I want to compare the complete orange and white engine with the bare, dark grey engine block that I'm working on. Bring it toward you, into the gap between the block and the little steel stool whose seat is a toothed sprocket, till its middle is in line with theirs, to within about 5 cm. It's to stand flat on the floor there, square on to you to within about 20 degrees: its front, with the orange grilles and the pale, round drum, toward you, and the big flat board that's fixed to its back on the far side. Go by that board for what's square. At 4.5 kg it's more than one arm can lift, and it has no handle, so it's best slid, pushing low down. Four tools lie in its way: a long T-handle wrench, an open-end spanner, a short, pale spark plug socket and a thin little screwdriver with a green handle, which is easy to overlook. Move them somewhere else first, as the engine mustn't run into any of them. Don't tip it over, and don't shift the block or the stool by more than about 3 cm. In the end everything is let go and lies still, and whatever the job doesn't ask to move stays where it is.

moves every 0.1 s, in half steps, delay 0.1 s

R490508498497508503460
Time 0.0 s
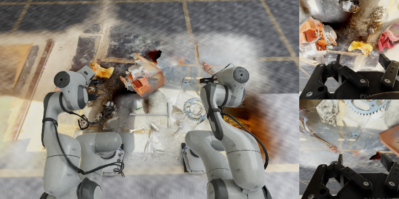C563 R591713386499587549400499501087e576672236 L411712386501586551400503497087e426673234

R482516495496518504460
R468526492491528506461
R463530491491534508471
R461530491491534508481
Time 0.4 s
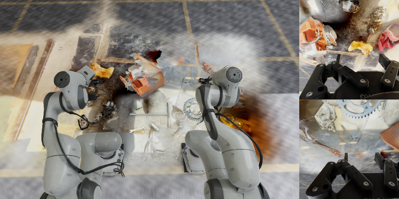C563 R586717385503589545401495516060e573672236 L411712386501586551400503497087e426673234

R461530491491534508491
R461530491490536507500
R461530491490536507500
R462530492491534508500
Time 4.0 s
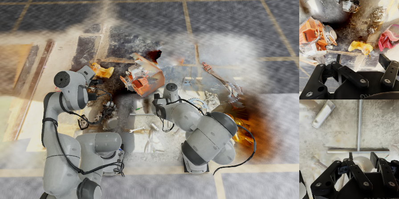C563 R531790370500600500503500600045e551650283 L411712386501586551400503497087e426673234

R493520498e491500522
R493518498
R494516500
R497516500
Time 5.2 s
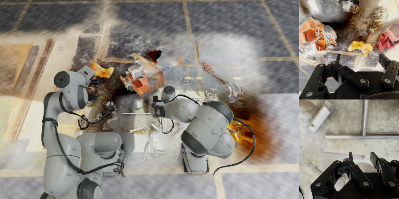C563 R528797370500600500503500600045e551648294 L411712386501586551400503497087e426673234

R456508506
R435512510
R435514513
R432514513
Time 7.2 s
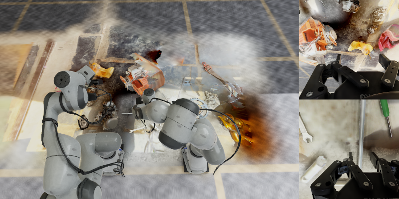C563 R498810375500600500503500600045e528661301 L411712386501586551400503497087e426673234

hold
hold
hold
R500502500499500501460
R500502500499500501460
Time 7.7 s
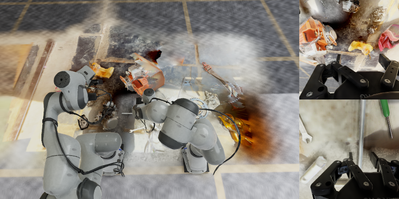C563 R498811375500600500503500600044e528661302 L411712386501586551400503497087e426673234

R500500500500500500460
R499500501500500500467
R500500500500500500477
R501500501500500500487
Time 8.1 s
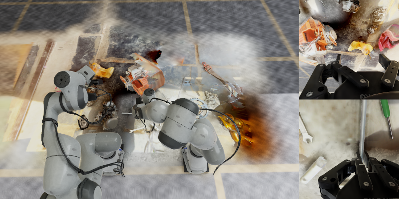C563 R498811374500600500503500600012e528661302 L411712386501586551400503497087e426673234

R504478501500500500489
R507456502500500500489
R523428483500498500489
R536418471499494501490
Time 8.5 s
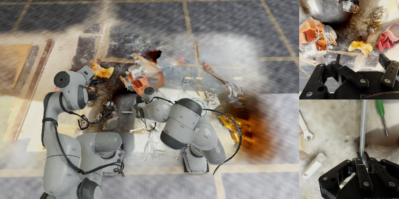C563 R499805375500600500503500600011e532658301 L411712386501586551400503497087e426673234

R532448472
R530470468499494501490
R539478462501492499490
R548476440500490500490
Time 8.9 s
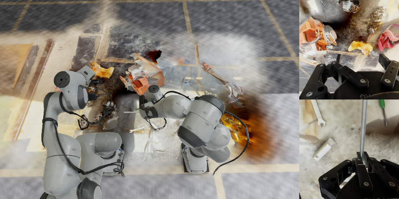C563 R505795370500600500498500600011e548650298 L411712386501586551400503497087e426673234

R533482459499494501490e521496435
R523482458500484500490e508504417
R514484448500472500490
R509494449500468500490
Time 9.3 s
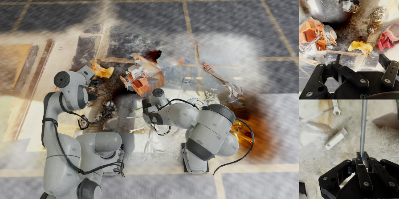C563 R511792361500600500488500599011e554648287 L411712386501586551400503497087e426673234

R506496458500466503490
R498498458499464501490
R497500450499464501490
R494500448500464500490
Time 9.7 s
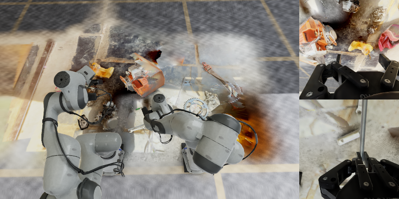C563 R512791352500600500463500593011e558649278 L411712386501586551400503497087e426673234

R494500448500464500490
R497498448500464500490
R495498449499464501490
R497500448499464501490
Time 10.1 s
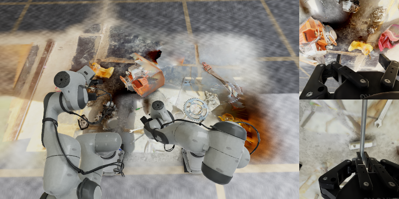C563 R510791341500600500439500579011e563650270 L411712386501586551400503497087e426673234

R495502449499464501490
R495500449500464500490e529510464
R495500449500466500490e529512464
R497500450499466499490
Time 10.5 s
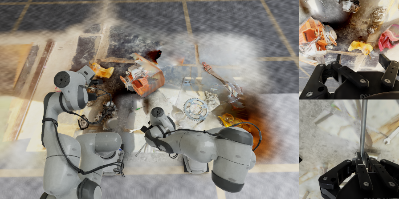C563 R508791331500600500420500560011e570651265 L411712386501586551400503497087e426673234

R497502450497464500490
R496502453499464501490
R496502453499464501490
R499504442500468500490
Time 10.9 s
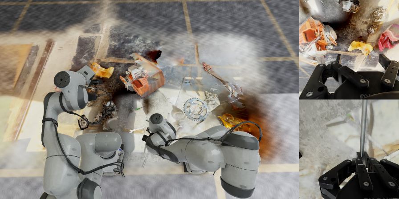C563 R507791321500600500407500536011e576653261 L411712386501586551400503497087e426673234

R498506432500472500490e541514477
R499504456500484500490e527514476
R501504458500490500490
R499508448499490499490
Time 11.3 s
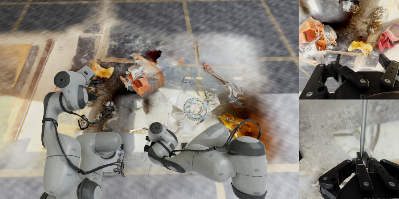C563 R507792310500600500402500520011e583655257 L411712386501586551400503497087e426673234

R497510422500488500490
R499506450501494501490
R501506458501494501490
R501510449499490499490
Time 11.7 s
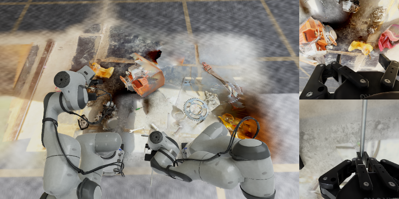C563 R506793299499600500401499514011e589656256 L411712386501586551400503497087e426673234

R497512422499486499490
R498508452500492500490e520512486
R502516459500492500490e506508489
R501522452500488500490
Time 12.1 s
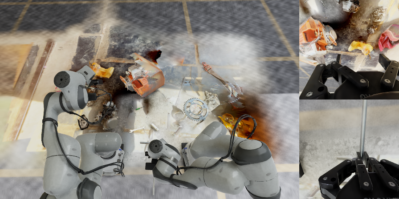C563 R506795287500600500400500506011e591657256 L411712386501586551400503497087e426673234

R498524438499488501490
R498532460
R502536484
R499536493
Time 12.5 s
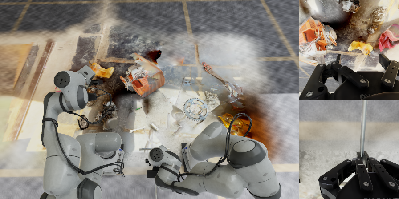C563 R506801278499600500400499500011e588656256 L411712386501586551400503497087e426673234

R496526490e458500494
R499518493e482508487
R501514496
R501514499
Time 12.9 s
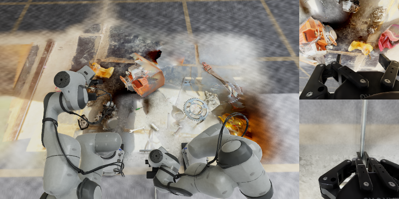C563 R505805277499600500400499500011e580655256 L411712386501586551400503497087e426673234

R500516500
R499516499
R499516499
R500514497e488510484
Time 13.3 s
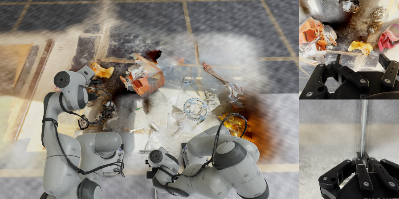C563 R505808277499600500400499500011e576656255 L411712386501586551400503497087e426673234

R500508497e496508487
hold
hold
hold
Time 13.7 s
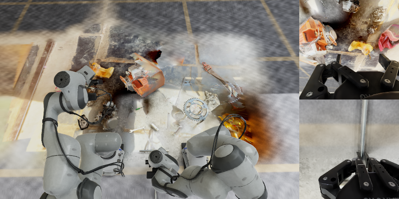C563 R505810277499600500400499500011e575657253 L411712386501586551400503497087e426673234

hold
R501498499499500499537
R501496499499500499537
R500472503500500500536
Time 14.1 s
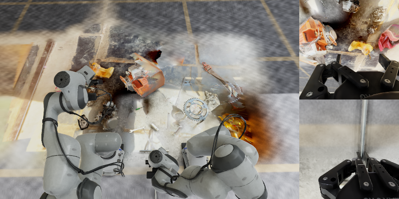C563 R505809277499600499400499500016e576657253 L411712386501586551400503497087e426673234

R500450506501500499527
R500454520501510499518
R492468535501518499509
R484486552501526499500e492516474
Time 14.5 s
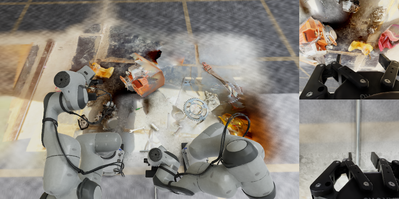C563 R504802279499600500400499505048e583656255 L411712386501586551400503497087e426673234

R479494556499532499500e469512480
R475500560500534497500
R476500559500534497500
R475500560501534499500
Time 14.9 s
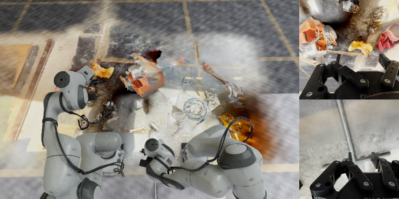C563 R499800291499600499404500528048e578658252 L411712386501586551400503497087e426673234

R476500562501534499500
R476500562501534499500
R475500560501534499500
R478500560500534497500
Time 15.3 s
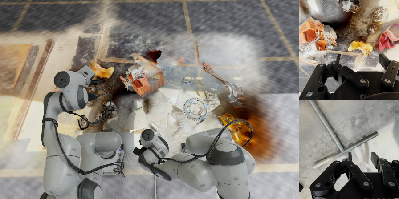C563 R494799304499600500415499552048e566658253 L411712386501586551400503497087e426673234

R476500562500534497500
R475500563500534497500
R475502560501534499500e442522498
R478502560501534499500e443526496
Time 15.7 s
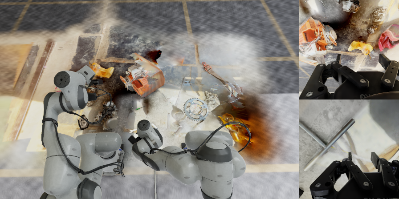C563 R489799318499600499431500572048e555660255 L411712386501586551400503497087e426673234

R476502559501534499500
R476502559499532499500
R478502555499530499500
R487502535499520499500
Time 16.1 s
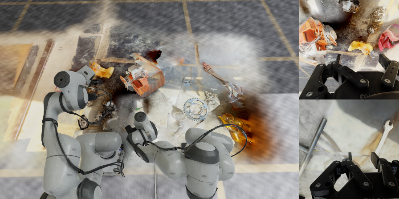C563 R484799330499600500451500587048e544664255 L411712386501586551400503497087e426673234

R490502524500516497500
R491502522503516497500
R490502530501514499500
R493504524499512499500
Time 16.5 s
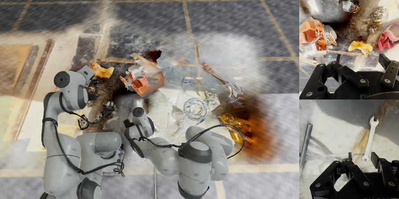C563 R481798337499600500462499593048e539667257 L411712386501586551400503497087e426673234

R496502515499510499500
R496502513500508497500
R497504511500508497500
R497504514500508497500
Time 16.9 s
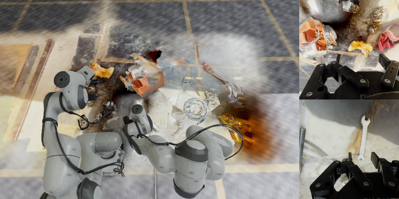C563 R480798340499600500469500595048e535668259 L411712386501586551400503497087e426673234

R497502514500508500500
R498502510501506499500
R500504503
R501504501
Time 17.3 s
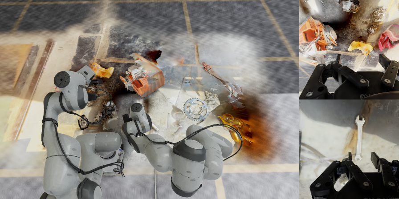C563 R479798342499600500473500596048e533669259 L411712386501586551400503497087e426673234

hold
hold
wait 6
R500518500
R500534500
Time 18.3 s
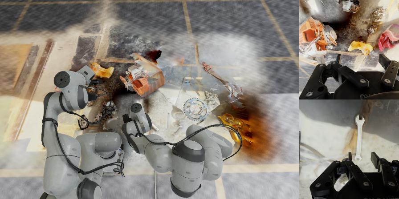C563 R479799342500600500473500596048e533670259 L411712386501586551400503497087e426673234

R499530501
R499524501
R496520499
R499526501499502501500
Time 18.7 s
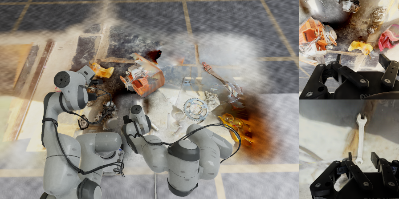C563 R479805342500600500473500596048e529672260 L411712386501586551400503497087e426673234

R499522504
R499512501
R499510499
R499510499
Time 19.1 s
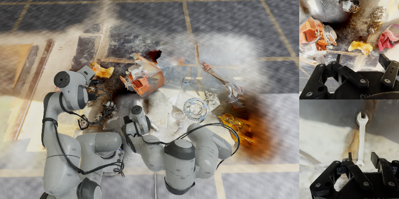C563 R479809342501600499474501597048e527674261 L411712386501586551400503497087e426673234

R499514501
R497516503
R499512501
R499506501
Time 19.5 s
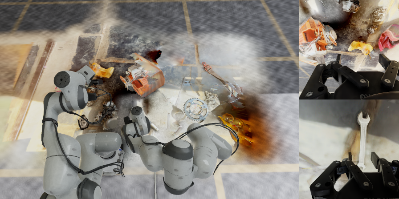C563 R479811342501600499474501597048e525675261 L411712386501586551400503497087e426673234

hold
hold
hold
hold
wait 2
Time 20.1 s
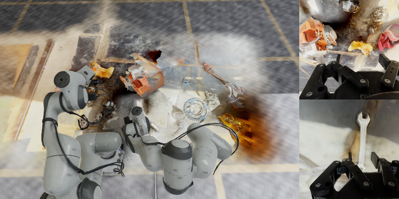C563 R479812343500600500474500597048e525676261 L411712386501586551400503497087e426673234

hold
R500498500500500500460
R500498500500500500460
R500498500500500500460
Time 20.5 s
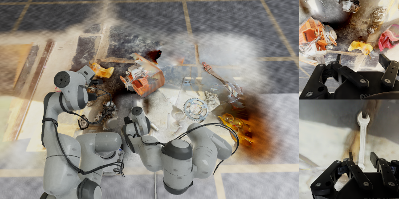C563 R479812343500600500474500597040e525675261 L411712386501586551400503497087e426673234

R501498499500500500464
R500500497500500500474
R501500499500500500476
R500500500500500500476
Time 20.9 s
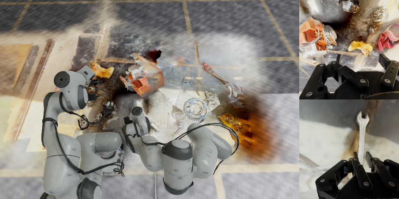C563 R479812342500600500474500597024e526675261 L411712386501586551400503497087e426673234

R500500500500500500476
R503480500
R508460500
R519436485
R527426471499496499490
R527448459501482499490
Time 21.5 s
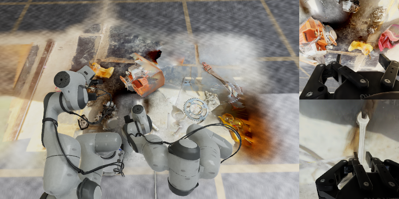C563 R481803341500600499473500596024e532670260 L411712386501586551400503497087e426673234

R522474456501470499490
R522496451501466499490
R523496444500466500490
R524494435499466501490
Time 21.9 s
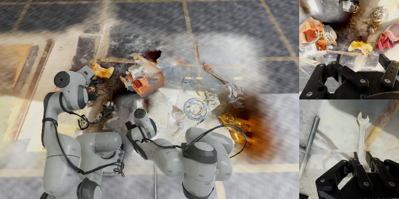C563 R486798331501600500453501589024e544664255 L411712386501586551400503497087e426673234

R525496437501466501490
R519496439501466501490e560494475
R515498438501464501490
R511498439500466500490
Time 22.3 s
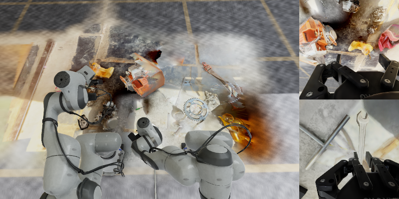C563 R491797317500600500432501573024e557661252 L411712386501586551400503497087e426673234

R507498441500466500490
R502498442500466500490
R499500442500466503490
R494502442501466501490
